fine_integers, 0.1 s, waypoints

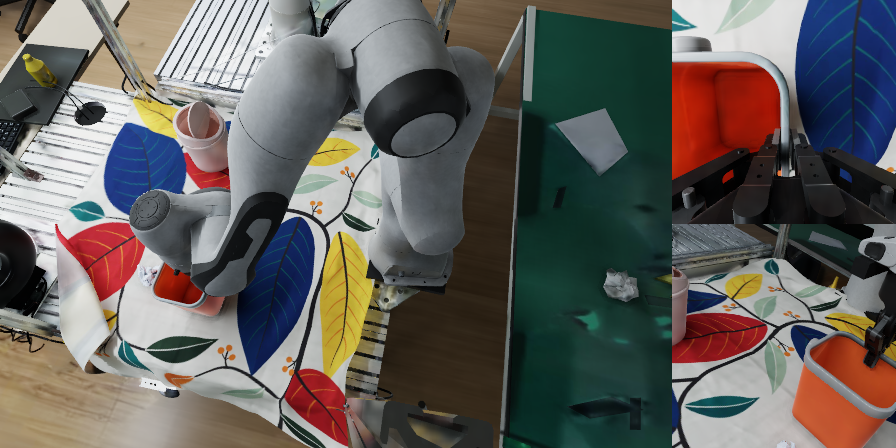R 404 198 147, -1 1 -100, -100 0 1, 8. Camera 69 386 998, 10 -41 -91, -97 -23 0
40389,19792,14674,22197,-22222,-311,779

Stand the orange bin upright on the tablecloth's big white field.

39825,19985,14386,22011,-22394,-51,29
